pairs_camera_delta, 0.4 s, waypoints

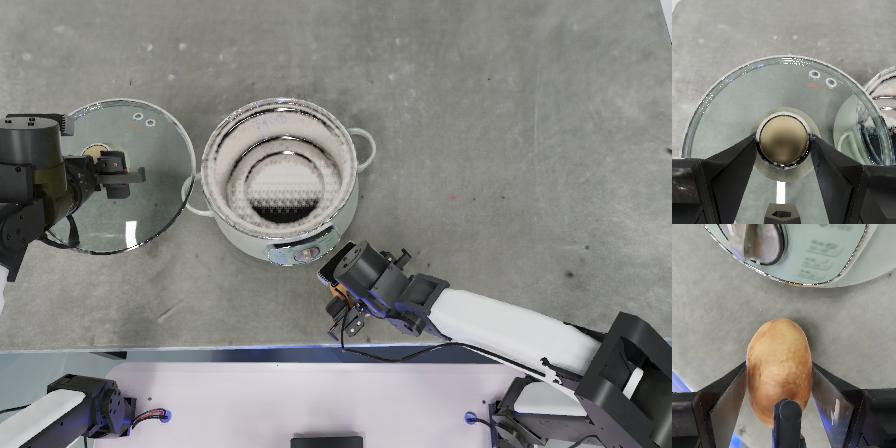R 29 106 899, -29 4 96, 69 -68 24, 53. L -317 -81 756, -1 -35 94, 100 -2 0, 45. Camera 913, 0 -34 -94

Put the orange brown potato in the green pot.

R: position x=+0 y=+0 z=+0 rotation rx=+0.0 ry=+0.1 rz=+0.0 grip=-41 | L: position x=-56 y=+20 z=+27 rotation rx=-1.3 ry=-2.9 rz=-7.6 grip=-45
